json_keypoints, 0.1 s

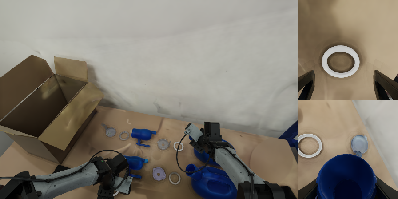R 385 -296 117, 64 11 -76, 63 -65 43, 52. L 166 128 37, -1 1 -100, -100 9 1, 82. Camera -42 -52 864, 69 0 -73, 0 -100 0
{"right": {"points": [308.6, -308.3, 208.3, 362.4, -272.4, 101.0, 407.7, -319.1, 132.3]}, "left": {"points": [166.5, 126.7, 157.1, 115.0, 133.2, 37.6, 216.5, 123.6, 36.8]}}

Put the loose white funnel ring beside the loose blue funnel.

{"right": {"points": [308.8, -308.6, 208.4, 375.3, -285.7, 109.9, 395.2, -306.2, 123.7]}, "left": {"points": [170.7, 122.2, 139.9, 120.7, 125.8, 19.6, 222.0, 118.0, 20.1]}}
